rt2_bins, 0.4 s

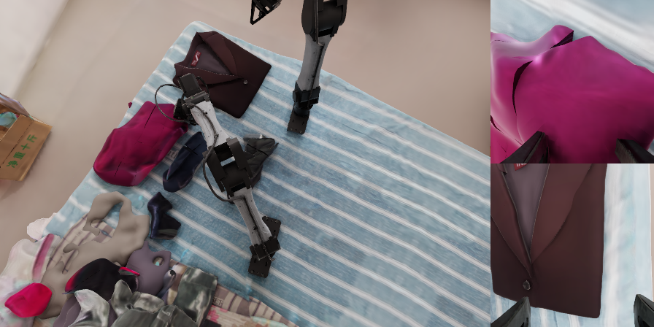R 258 -502 367, 41 31 -86, -22 -88 -42, 69. L 446 -97 231, 59 7 -80, -80 -6 -60, 40. Camera 99 181 1073, 6 -20 -98, -96 -29 0

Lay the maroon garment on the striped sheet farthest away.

0 128 128 128 128 128 128 74 128 129 127 129 129 130 74
